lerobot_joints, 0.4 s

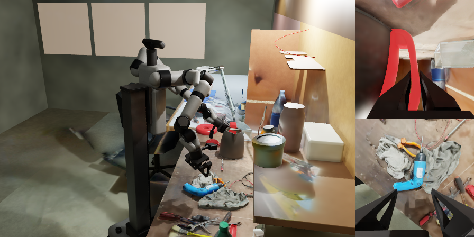R joints 2 105 -116 -73 114 -63 -47, -113 -575 131, 30 -3 -95, -11 -99 -1, 78. L joints -45 -11 -96 -73 -108 -5 -40, 412 -300 97, 57 -58 -59, 71 70 0, 19. Torso joints 707. Base. Camera -1030 -1513 868, 60 72 -34, 77 -64 0
{"right_j1.pos": 2.1, "right_j2.pos": 105.0, "right_j3.pos": -116.4, "right_j4.pos": -72.5, "right_j5.pos": 114.2, "right_j6.pos": -63.0, "right_j7.pos": -47.0, "right_grip.pos": 87, "left_j1.pos": -45.0, "left_j2.pos": -10.9, "left_j3.pos": -95.7, "left_j4.pos": -72.7, "left_j5.pos": -108.3, "left_j6.pos": -4.5, "left_j7.pos": -40.2, "left_grip.pos": 21, "t1.pos": 706.7, "forward.pos": 0.0, "left.pos": 0.0, "turn_left.pos": 0.0}

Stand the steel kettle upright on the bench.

{"right_j1.pos": 2.1, "right_j2.pos": 105.0, "right_j3.pos": -116.4, "right_j4.pos": -72.5, "right_j5.pos": 114.2, "right_j6.pos": -63.0, "right_j7.pos": -47.0, "right_grip.pos": 88, "left_j1.pos": -44.9, "left_j2.pos": -10.7, "left_j3.pos": -95.7, "left_j4.pos": -72.5, "left_j5.pos": -108.5, "left_j6.pos": -3.9, "left_j7.pos": -40.1, "left_grip.pos": 0, "t1.pos": 706.7, "forward.pos": 0.0, "left.pos": 0.0, "turn_left.pos": 0.0}
